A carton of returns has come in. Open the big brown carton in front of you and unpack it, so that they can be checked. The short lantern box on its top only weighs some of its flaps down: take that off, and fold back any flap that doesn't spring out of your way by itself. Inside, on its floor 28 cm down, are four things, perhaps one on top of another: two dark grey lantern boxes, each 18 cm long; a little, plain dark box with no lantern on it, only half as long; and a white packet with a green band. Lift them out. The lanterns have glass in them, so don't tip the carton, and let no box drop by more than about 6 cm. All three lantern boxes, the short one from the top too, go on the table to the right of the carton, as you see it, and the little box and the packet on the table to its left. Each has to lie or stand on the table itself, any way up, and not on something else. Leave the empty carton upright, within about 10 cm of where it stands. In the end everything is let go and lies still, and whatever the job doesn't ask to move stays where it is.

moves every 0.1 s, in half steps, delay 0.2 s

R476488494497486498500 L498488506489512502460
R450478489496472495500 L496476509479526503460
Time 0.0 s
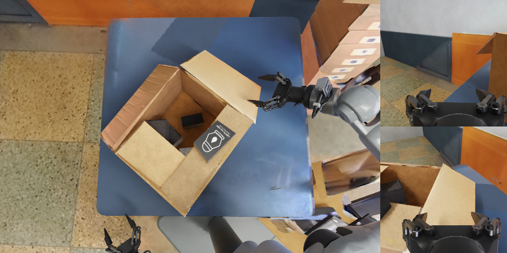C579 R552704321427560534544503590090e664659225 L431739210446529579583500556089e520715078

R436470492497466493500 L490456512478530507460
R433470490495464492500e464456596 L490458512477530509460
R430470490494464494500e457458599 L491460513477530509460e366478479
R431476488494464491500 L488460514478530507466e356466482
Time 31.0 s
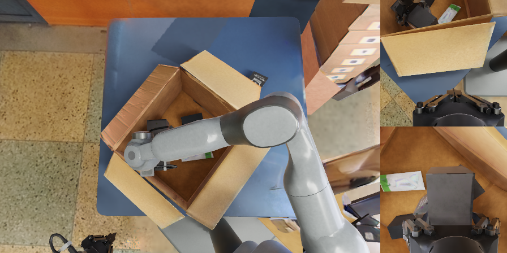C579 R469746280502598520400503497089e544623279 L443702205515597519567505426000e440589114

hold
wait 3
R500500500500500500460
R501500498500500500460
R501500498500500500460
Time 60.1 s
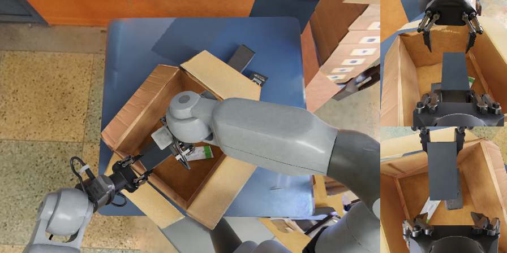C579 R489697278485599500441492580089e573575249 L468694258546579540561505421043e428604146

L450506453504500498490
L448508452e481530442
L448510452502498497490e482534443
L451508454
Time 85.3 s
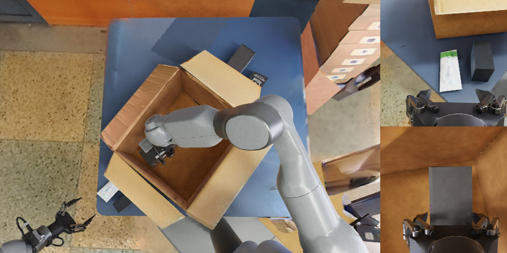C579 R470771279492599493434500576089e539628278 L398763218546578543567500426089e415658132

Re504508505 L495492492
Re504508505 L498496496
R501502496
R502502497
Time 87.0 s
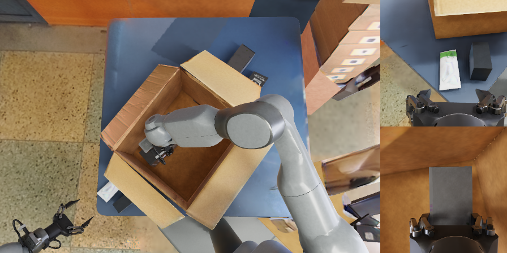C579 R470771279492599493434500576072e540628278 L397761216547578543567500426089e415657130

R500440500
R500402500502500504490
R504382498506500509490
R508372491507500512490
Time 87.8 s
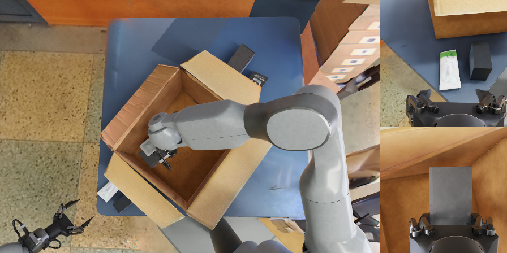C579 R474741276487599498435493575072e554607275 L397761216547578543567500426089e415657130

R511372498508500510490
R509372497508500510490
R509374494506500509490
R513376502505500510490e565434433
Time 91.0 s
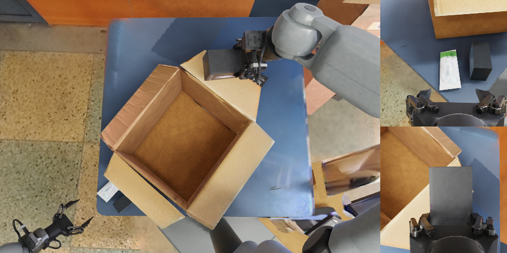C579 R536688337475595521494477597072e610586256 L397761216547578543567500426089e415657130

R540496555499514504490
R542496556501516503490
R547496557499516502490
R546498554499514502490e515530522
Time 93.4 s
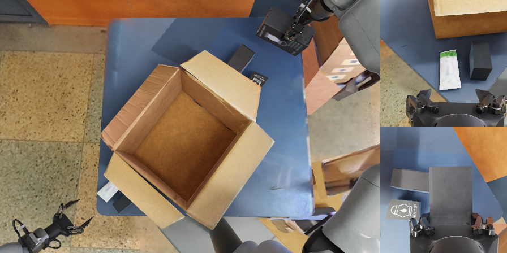C579 R589714379488597520551488585072e614616277 L396761216547578543567500426089e415657130

R521562478490508501490
R520562480490508501490
R524560482491508499490
R526560481491510499490
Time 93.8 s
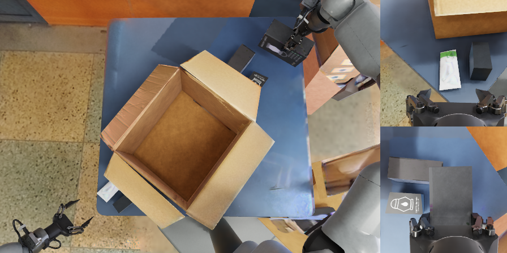C579 R594727374490598515555493583072e615621279 L396761216547578543567500426089e415657130

R524562482491510499490
R524564482491510499490
R519566486493508500490
R517568489496504499490e480528516
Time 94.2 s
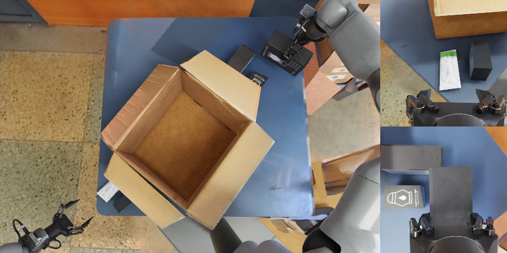C579 R599740370491599509561498579072e614626281 L396761216547578543567500426089e415657130

R510570492e477526516
R510570495
R504564498
R498554499
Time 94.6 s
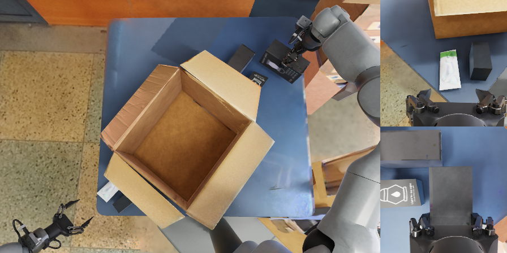C579 R602754368492599507563500578072e611633284 L396761216547578543567500426089e415657130

R497542501
R496522502
R496518502
R494518506e477508509
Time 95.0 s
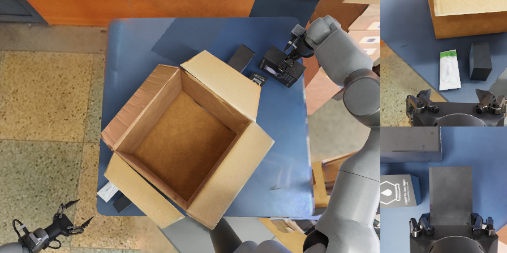C579 R602764367492600506563500578072e608639286 L396761216547578543567500426089e415657130

R495518504e475508510
R502514504
R499512502
R496512502
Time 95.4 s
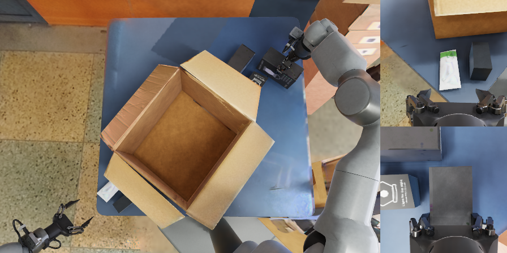C579 R602768368492599507563500578072e605641287 L396761216547578543567500426089e415657130

R492512505
R492512505
R495506504
R495500504
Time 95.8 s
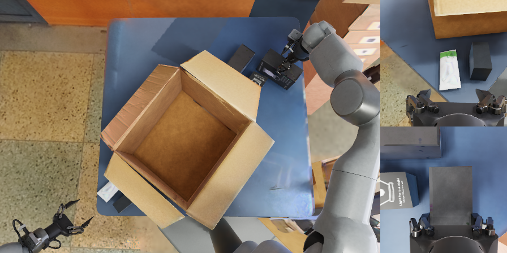C579 R602771367492600506563500578072e604643288 L396761216547578543567500426089e415657130

R494496506
R492496505
R492496505
R492496505
R492496505
R495496504
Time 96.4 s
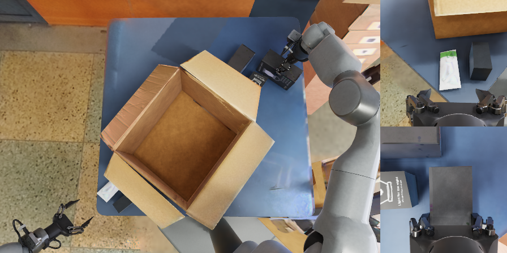C579 R603772367493600506563500578072e604644288 L396761216547578543567500426089e415657130

R496498502
hold
hold
hold
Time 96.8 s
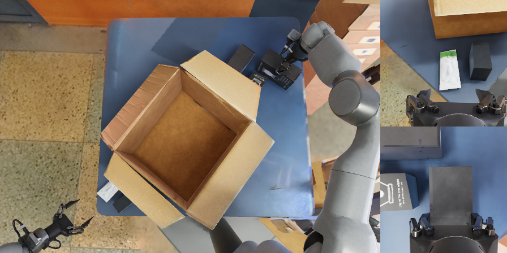C579 R602772368492599507563500578072e604644288 L396761216547578543567500426089e415657130

hold
R500498500500500500518
R500496500500500500518
R501496498500500500516
R505498496498500499506
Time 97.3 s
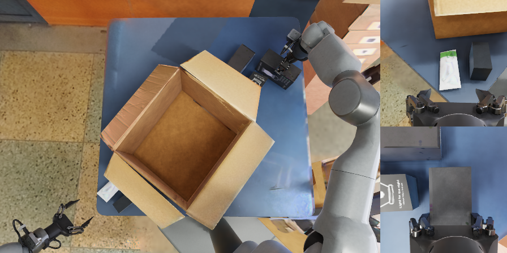C579 R601771368492599507563500578079e604643288 L396761216547578543567500426089e415657130

R509480494
R512462493
R506440494
R506428494
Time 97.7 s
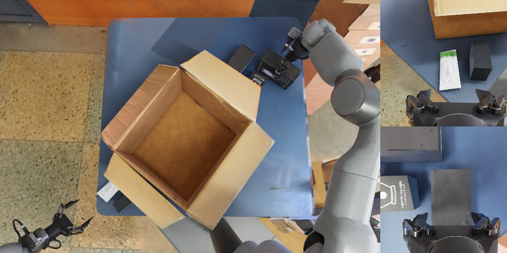C579 R601768368492599507562500578089e605641287 L396761216547578543567500426089e415657130

R504420498
R505418496
R504452498
R501486498
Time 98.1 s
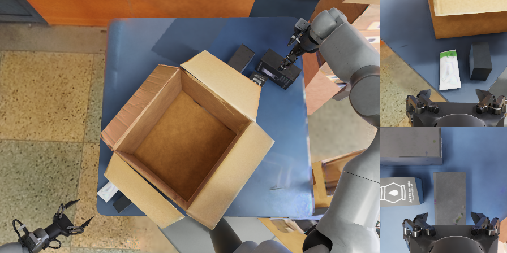C579 R602753368492599506562500578089e609632285 L396761216547578543567500426089e415657130

R505504492
R507504493
R509504494
R509506494
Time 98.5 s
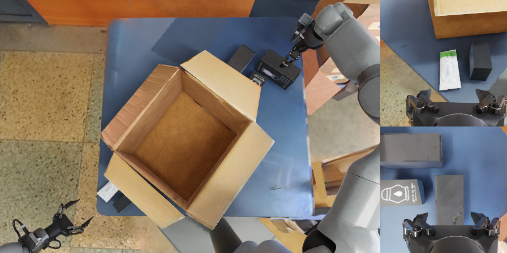C579 R601748368491599507562500578089e610628283 L396761216547578543567500426089e415657130

R506504494
R503504495
hold
hold
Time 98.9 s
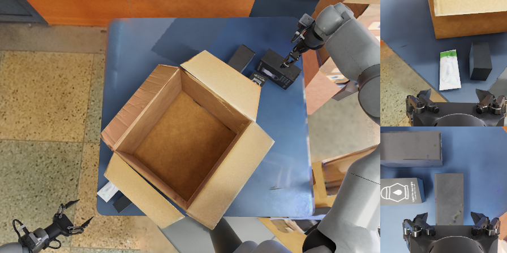C579 R602749368492599507563500578089e610628283 L396761216547578543567500426089e415657130

hold
hold
hold
hold
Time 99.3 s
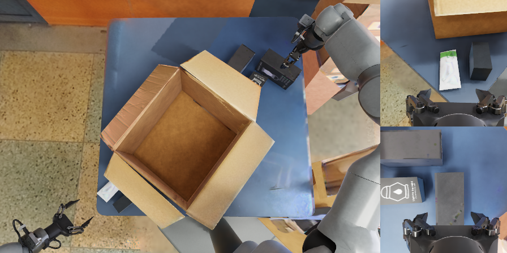C579 R602749367492599506563500578089e611628283 L396761216547578543567500426089e415657130

hold
hold
hold
hold
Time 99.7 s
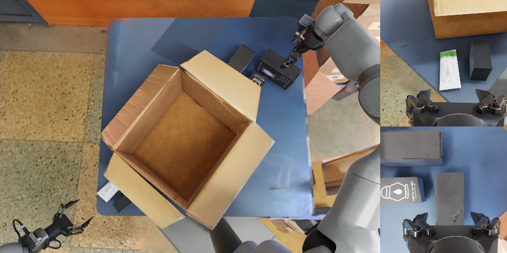C579 R602749367492599506563500578089e611628283 L396761216547578543567500426089e415657130

hold
hold
hold
hold
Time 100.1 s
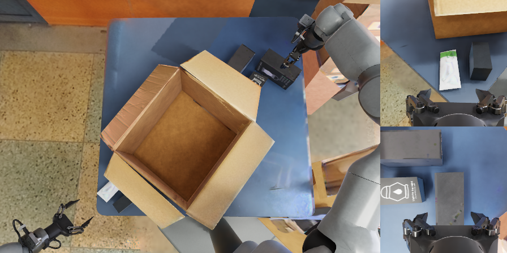C579 R602749367492599506563500578089e611628283 L396761216547578543567500426089e415657130

done
